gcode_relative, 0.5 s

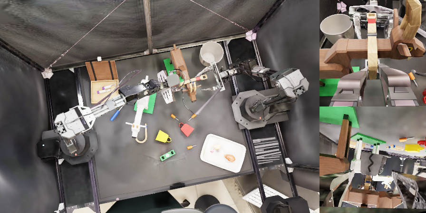R 174 -207 133, -10 93 -35, -98 -16 -15, 68. L 167 -97 194, 7 -77 -64, -100 -9 0, 13. Camera -89 61 1346, 15 -4 -99, -19 -98 1

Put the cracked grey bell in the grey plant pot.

T1 G91 G1 X2.7 Y15.9 Z0.0 A-0.5 B5.1 C-1.9 S69.4
T2 G91 G1 X0.0 Y0.0 Z0.0 A0.0 B0.0 C0.0 S0.0
